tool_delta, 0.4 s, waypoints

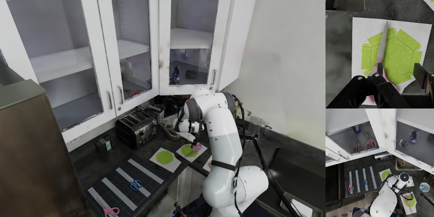R 199 992 1037, -1 100 3, -76 -3 65, 52. Camera 1067, 0 54 84, 100 0 0

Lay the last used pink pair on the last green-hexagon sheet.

R680515477503502455499
